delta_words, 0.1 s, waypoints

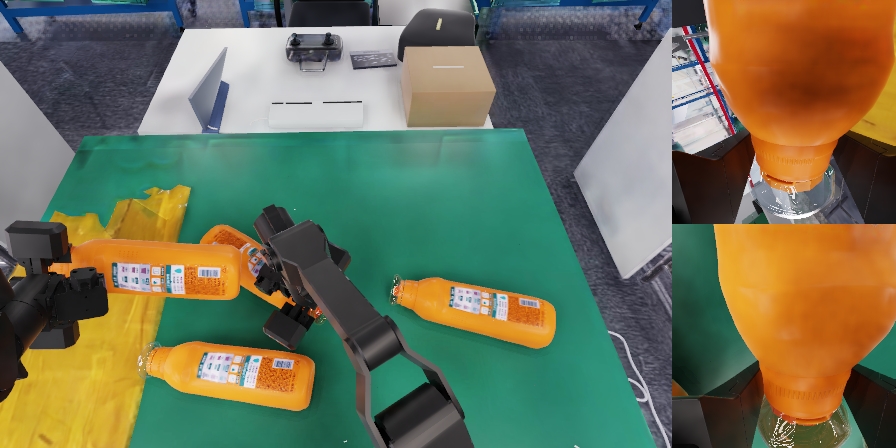R -52 679 306, 5 99 13, 52 -14 84, 45. L -416 514 303, -20 50 84, -15 83 -53, 47. Camera 726, -1 81 58, 100 2 0

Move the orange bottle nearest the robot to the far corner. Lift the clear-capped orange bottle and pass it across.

R left 1 down 11 away 4 tipaway 0 close 45 L down 1 tipaway 0 close 44
